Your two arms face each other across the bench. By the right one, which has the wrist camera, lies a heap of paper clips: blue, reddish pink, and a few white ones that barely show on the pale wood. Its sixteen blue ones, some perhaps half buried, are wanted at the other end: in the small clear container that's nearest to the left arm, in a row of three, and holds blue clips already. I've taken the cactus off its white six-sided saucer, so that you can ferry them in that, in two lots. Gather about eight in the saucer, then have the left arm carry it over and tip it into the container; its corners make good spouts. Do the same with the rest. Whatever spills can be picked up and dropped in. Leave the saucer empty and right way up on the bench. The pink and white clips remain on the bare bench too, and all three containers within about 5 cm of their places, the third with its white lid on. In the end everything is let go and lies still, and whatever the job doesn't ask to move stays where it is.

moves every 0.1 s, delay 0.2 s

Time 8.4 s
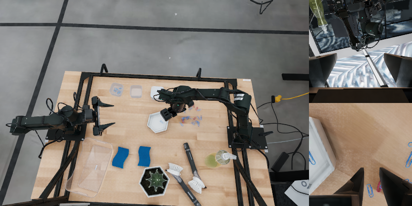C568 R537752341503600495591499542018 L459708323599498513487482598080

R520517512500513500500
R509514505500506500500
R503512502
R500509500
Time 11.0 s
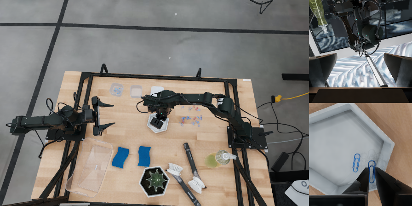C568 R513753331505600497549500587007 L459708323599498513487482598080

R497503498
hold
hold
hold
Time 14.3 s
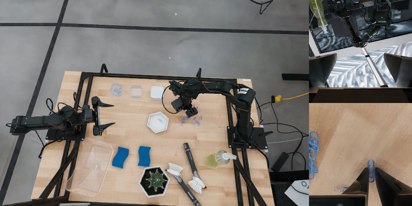C568 R548760351504600503456499590007 L459708323599498513487482598080

R470471478500497501494
R458481469500496501494
R456491467500496501494
R454497465499495500494
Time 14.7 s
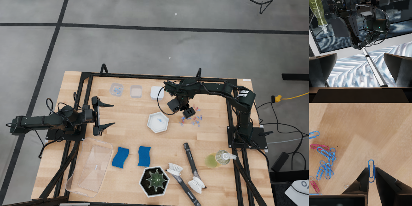C568 R540751345505600502453500588007 L459708323599498513487482598080

R454497465499496500494
R456505467500496500494
R459514469500496500494
R472516479500497500494
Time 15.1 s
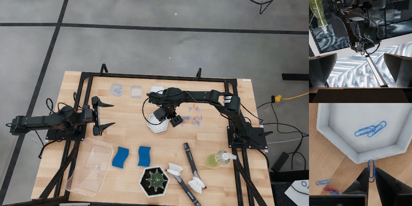C568 R521750332505600502448501586007 L459708323599498513487482598080

R484514488
R493507496
R497502498
hold
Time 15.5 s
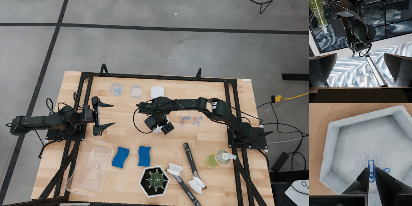C568 R512756325505600502445501584007 L459708323599498513487482598080

hold
hold
R509489500500499501534
R517479500500498501534
R539485500500496500525
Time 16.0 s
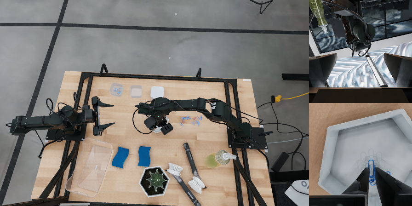C568 R512755325505600502446501584015 L459708323599498513487482598080

R556495500500494500506
R563509500500493500500
R560516499501493500500
R544520499501495500500
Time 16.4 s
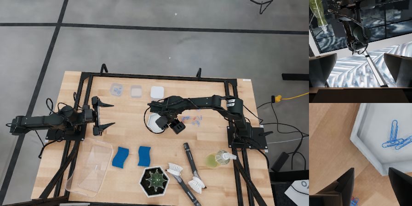C568 R529751325504600503441501580039 L459708323599498513487482598080

R528518500500496500500
R512515500
R504513500
R499509500
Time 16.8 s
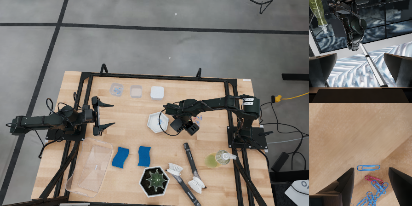C568 R545759324504600503435500576039 L459708323599498513487482598080

R500507499
R501504499
hold
R501502500
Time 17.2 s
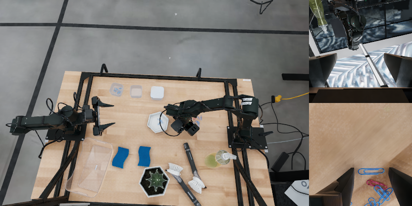C568 R545761324504600503435500576040 L459708323599498513487482598080

hold
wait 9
R501501499500500500461
R501501500500500500461
R501502500500500499471
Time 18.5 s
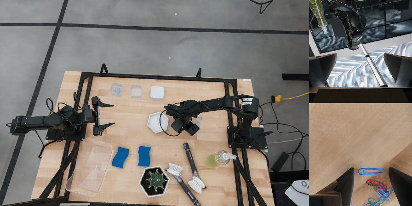C568 R545761324503600503435500576030 L459708323599498513487482598080

R501502500500500499471
R501501500500500500471
R500489499
R499478499
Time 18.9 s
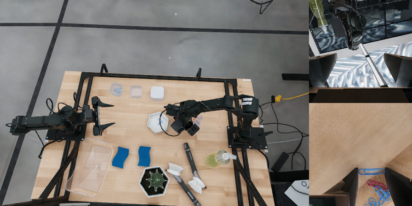C568 R545761324503600503435500576030 L459708323599498513487482598080

R482469502500502500490
R470468504500504500490
R456478506500506501490
R451490506500506500490
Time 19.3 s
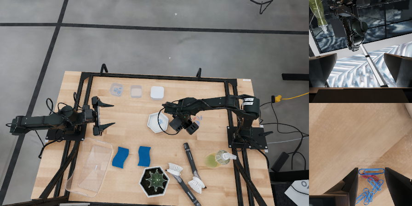C568 R541753325504600503436501577030 L459708323599498513487482598080

R450505506500505500490
R453513506500505500490
R468515504500504500490
R481512502
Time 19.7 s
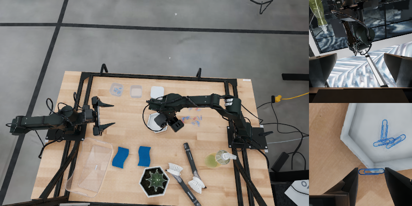C568 R521752327505600502443501582030 L459708323599498513487482598080

R493506500
R497501500
hold
hold
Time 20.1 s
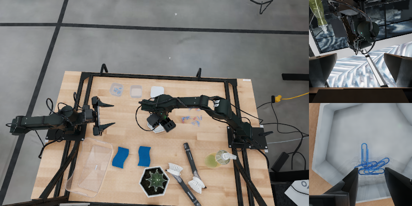C568 R515756328505600502445501584030 L459708323599498513487482598080

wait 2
R507490502500501500514
R515480503500501500506
R533484505500503500500
R548492507500504500500
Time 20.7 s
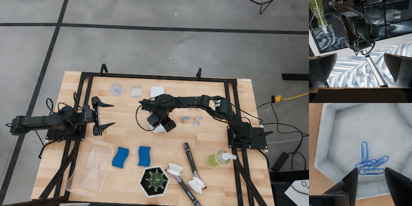C568 R517752329504600502446501584038 L459708323599498513487482598080

R556501509500505500500
R556504509500505501500
R555512508500505500500
R553518509500505500500
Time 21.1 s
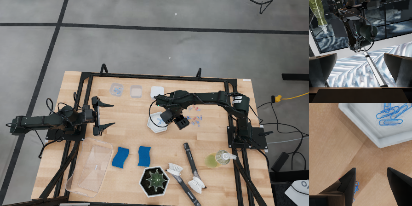C568 R535750331505600502451501587036 L459708323599498513487482598080

R538519506500504500500
R524517504
R510514502
R503512501
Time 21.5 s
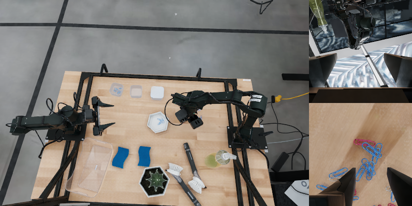C568 R553756334505600502456501590036 L459708323599498513487482598080

R500509500
R501507500
R501504500
hold
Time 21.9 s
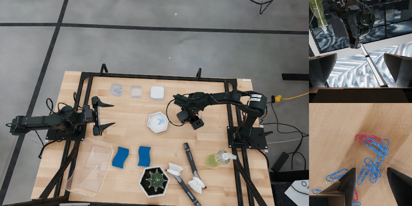C568 R555761334504600502456500590036 L459708323599498513487482598080

hold
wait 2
R500501499500500500465
R500501499500500500465
R501501500500500500479
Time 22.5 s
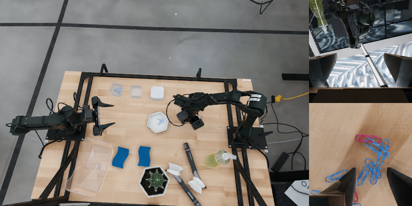C568 R555761334504600502456500590029 L459708323599498513487482598080

R501501499500500499494
R501501500500500500494
R501501500500501500494
R500487499
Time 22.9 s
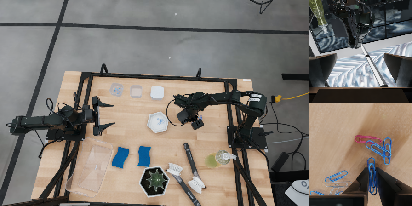C568 R554761334504600502456500590008 L459708323599498513487482598080

R498473499
R475468494500502500494
R453471489500504501494
R440482486500505501494
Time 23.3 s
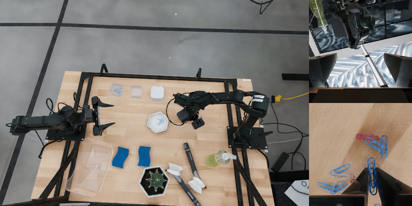C568 R553755334505600502456501590008 L459708323599498513487482598080

R437491485500505501494
R438503485499505500494
R441510486499506500494
R460515491500504500494
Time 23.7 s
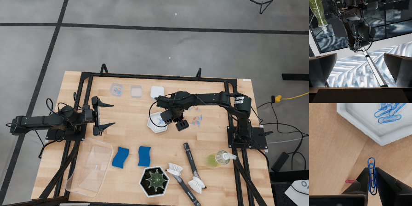C568 R526750328505600502463500593008 L459708323599498513487482598080

R476515495
R490508497
R496502499
R499498500
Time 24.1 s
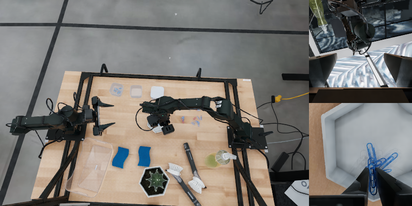C568 R515756326506600501466501594008 L459708323599498513487482598080

R499498500
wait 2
R508488504500501501514
R517477507500501501511
R539484515500502500508
R556494521500503499500
